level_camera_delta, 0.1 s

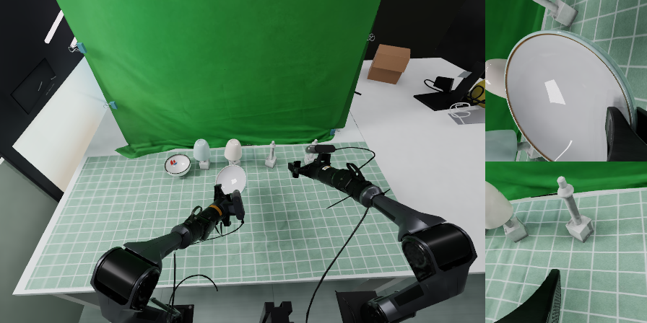R 204 683 536, -34 60 72, 94 28 21, 94. L -56 743 443, 34 55 76, 21 74 -64, 11. Camera 855, -2 77 63, 100 2 0

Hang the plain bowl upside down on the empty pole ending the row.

R473475476496489510505 L526457498515502480493
